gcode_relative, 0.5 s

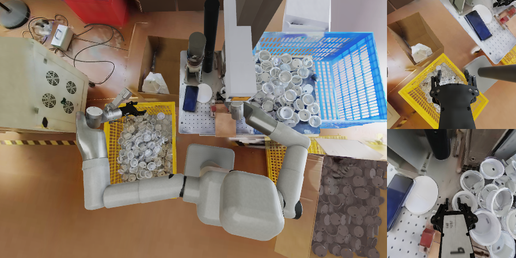R 531 72 21, 61 28 -74, 41 -91 0, 27. L 333 523 96, 49 -41 -77, -51 -85 13, 69. Camera 155 177 947, 13 3 -99, 18 -98 0

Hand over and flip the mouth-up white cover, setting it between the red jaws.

T1 G91 G1 X-0.7 Y0.7 Z-0.6 A0.0 B-0.3 C0.1 S0.0
T2 G91 G1 X0.0 Y0.0 Z0.0 A0.0 B0.0 C0.0 S69.8
